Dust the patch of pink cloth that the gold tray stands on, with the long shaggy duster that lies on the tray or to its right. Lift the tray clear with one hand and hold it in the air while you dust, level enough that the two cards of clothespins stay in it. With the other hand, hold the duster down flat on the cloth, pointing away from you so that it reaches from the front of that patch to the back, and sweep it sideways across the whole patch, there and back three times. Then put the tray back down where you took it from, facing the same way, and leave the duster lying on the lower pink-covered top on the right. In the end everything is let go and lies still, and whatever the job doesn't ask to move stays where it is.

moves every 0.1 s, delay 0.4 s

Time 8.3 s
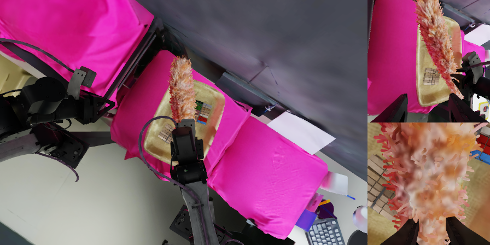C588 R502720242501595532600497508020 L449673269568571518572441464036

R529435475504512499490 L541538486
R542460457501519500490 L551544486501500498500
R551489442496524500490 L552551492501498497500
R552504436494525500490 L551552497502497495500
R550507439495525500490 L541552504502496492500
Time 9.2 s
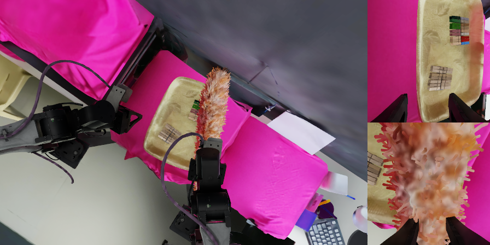C588 R520702225508595530598497482020 L464700262562577515576446463036

R524502467499510501490 L538521511503500489500
R510505477498504502490 L535510510502500490500
R500500500500500500490 L500500500500500500500
R500500500500500500490 L500500500500500500500
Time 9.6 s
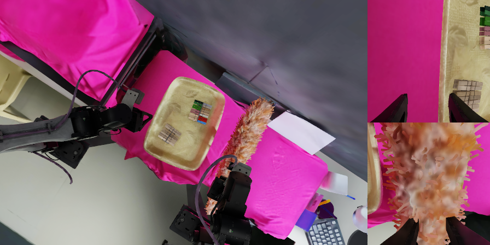C588 R538704207516596523588496452020 L470724264561577516576447464036

R502497502 L496495498
R505495500503503499490
R503495502503501499490 L499501499
R502495502 L499501499
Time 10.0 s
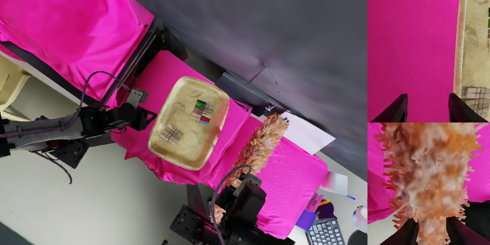C588 R540706201516597519585496448021 L472724264563576516575445464036

R502495503
R501495503 L499501499
R501495503
R501495503 L499501499
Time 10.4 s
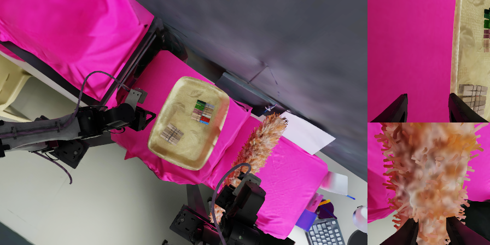C588 R541707201516597518585496447021 L471723264564575517575445464036

R501495503503500499490
R501495503
R501495503
R501495503
R501495503
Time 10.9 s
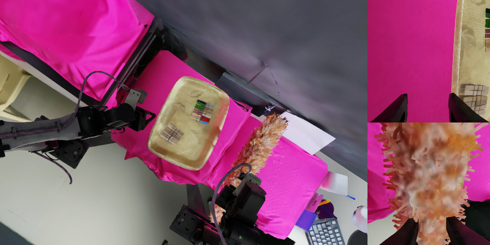C588 R541707201516597518585496447021 L471724264563576516576445464036

R501496502 L502499500
R501497502 L502498500
R501498502 L502498500
R501498502 L502498501
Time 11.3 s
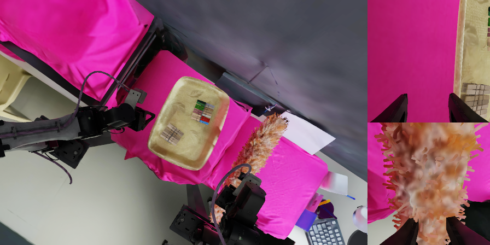C588 R541706201516597519585496447021 L471724264562576516576446464036

R501498502 L501498501
R501498502 L506493502501500497500
R501498502 L514483502502501494500
R501498502 L517478503502502492500
R501498501 L516479504502502492500
R501498501 L511485502502502494500
R501498501 L507491501501502496500
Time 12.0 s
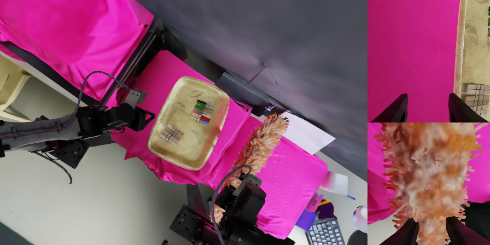C588 R541706201516597520585497447021 L471724264563576516576446464036

R501498501 L507492500501501496500
R501498501 L507492500501501496500
R500498501 L507492500501501496500
R500498501 L506492501500501496500
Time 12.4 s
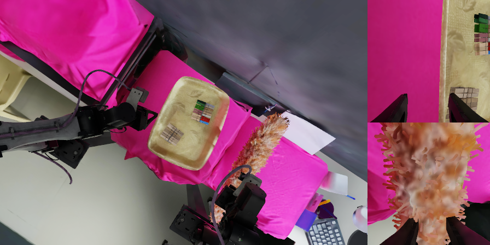C588 R541706201516597520585497447021 L473721265565574517574443463036

L506492501500501496500
L507492500501501496500
L507492500501501496500
L507492501501501496500
L506492501500501496500
L506492501500501496500
L507492500501501496500
L507492500501501496500
L507492500500501496500
L506492501500501496500
L506492501501501496500
L507492500501501496500
L507492500501501496500
L506492501500501496500
L506492501500501496500
L507492500501501496500
L507492500501501496500
L507492500500501496500
L506492501500501496500
L506492501501501496500
L507492500501501496500
L506492500500501496500
L507492500500501496500
L507492501501501496500
L507492500501501496500
L506492500500501496500
L515492502501502494500
L523492503501502492500
L530500504501502492500
L532509504501502494500
L530512503500502495500
L527510503500502495500
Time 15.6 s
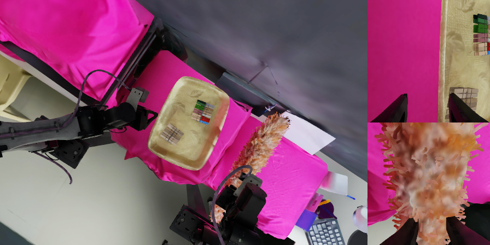C588 R541705202517596521584497446021 L475720265567573517573442463036

L523503502500502494500
L519500501501502494500
L512500500500501496500
L506503499500501499500
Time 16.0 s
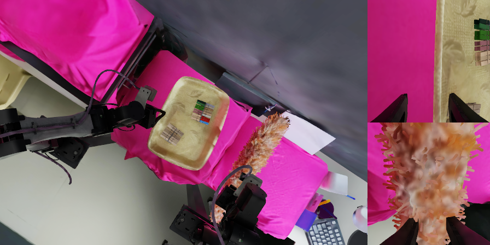C588 R541705202517596521584497446021 L481726267567572517572442463036

L503504499
L502505499499501501500
L502505498
L502505498
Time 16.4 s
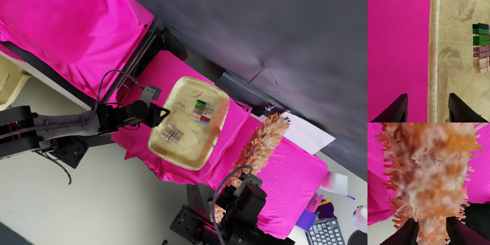C588 R541705202517596520584497446021 L484727268568571518571441462036

L502505498
L502505499
L502504499
L502504499
L502504498
L502504498
L502504498
L502504498
L502504498
L502504499
L501504499
L502506498499501500464
L503508496499501500464
L503508496499501500487
L499510497
L496488498
L494465499498499501500
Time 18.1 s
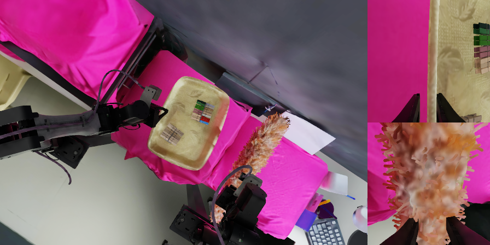C588 R541705202517596520584497446021 L485726268569570517570440461005

L492438499498499500496
L494416499498499497496
L500401501499500492496
L499398502499500491496
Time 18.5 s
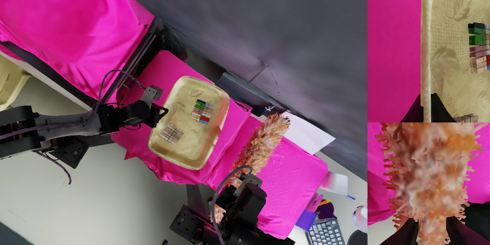C588 R541705202517596520584497446021 L484725267567572517572442461005

L489406506498500494496
L480414507497500496496
L469423513497501497496
L461429517498501497496
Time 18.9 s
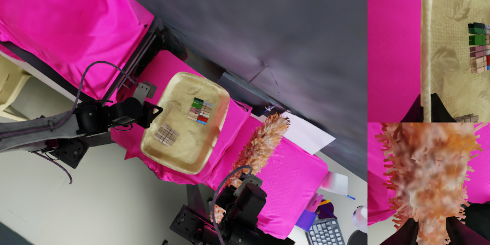C588 R541705202517596520584497446021 L481702267568571518571441461005

L452439524498502497496
L448447527499503496496
R490505510 L444460529499505495496
R480510519499499501490 L444468528499507495496
